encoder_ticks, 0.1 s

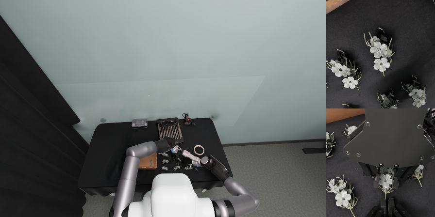R joints 17 52 -45 -96 28 18 31, 402 -135 16, 35 66 -67, 89 -47 0, 4. L joints -89 -8 127 -54 130 -14 53, 414 -109 39, -12 -23 -96, 89 -47 0, 19. Camera -63 29 1277, 65 -1 -76, -3 -100 -1
2238,2645,1531,951,2364,2257,2395,4,1039,1962,3499,1435,3528,1892,2654,19

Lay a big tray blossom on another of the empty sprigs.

2238,2645,1531,951,2364,2257,2395,0,1040,1961,3501,1431,3531,1887,2647,30
